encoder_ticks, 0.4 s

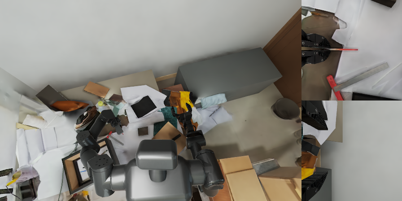R joints 18 -13 2 -108 -9 8 3, 490 -229 246, 96 15 -24, 16 -99 3, 105. L joints -41 37 -64 -51 -61 -40 -45, 402 309 12, 0 0 -100, -47 88 0, 3. Camera 28 21 1394, 41 -2 -91, -6 -100 -1
2258,1899,2076,818,1945,2134,2081,105,1579,2467,1321,1473,1357,1598,1538,3

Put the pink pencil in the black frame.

2258,1899,2076,818,1945,2134,2081,105,1594,2561,1366,1335,1469,1562,1421,0
